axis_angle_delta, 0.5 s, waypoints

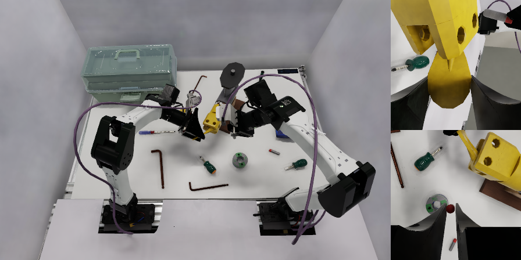R 239 -96 220, 13 64 -76, 99 -4 14, 11. L 260 20 152, -25 -89 -38, -33 -30 90, 53. Camera -167 25 946, 50 2 -87, -1 -100 -2

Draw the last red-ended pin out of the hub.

right position: -4.8 -6.8 -4.2; rotation: -0.80 -0.19 0.57 26.0; gripper: 0.0
left position: -4.4 5.8 -1.2; rotation: 0.71 -0.68 0.15 6.9; gripper: 1.1
